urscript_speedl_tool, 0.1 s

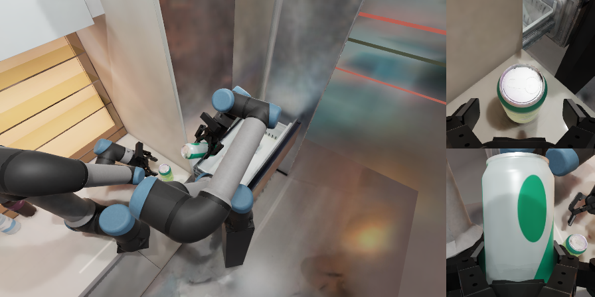R -98 720 557, -58 72 -38, -62 -9 78, 60. L -357 959 635, 63 76 13, 20 0 -98, 85. Camera 1381, 0 78 62, 100 0 0

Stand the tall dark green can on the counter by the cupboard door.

speedl(in_tool([0.113, -0.042, 0.082, -0.08, 0.15, 0.28]), a=5) # right
rq_move(195) # right
speedl(in_tool([0.000, 0.000, 0.000, 0.00, 0.00, 0.00]), a=5) # left
rq_move(1) # left
